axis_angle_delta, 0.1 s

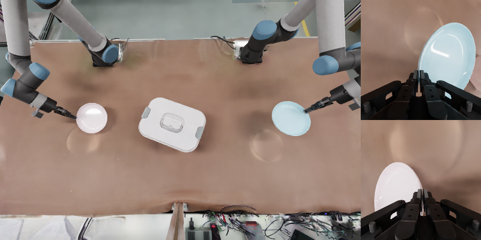R 487 -619 94, 21 48 -85, -29 -80 -52, 3. L 526 660 215, 18 -48 -86, 29 -81 52, 3. Camera 822 27 940, -34 -1 -94, 2 100 -2

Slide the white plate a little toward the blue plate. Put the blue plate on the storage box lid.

right position: -0.3 0.1 -2.4; rotation: 0.05 -1.00 0.00 8.1; gripper: 0.0
left position: 0.0 0.0 0.0; gripper: 0.0
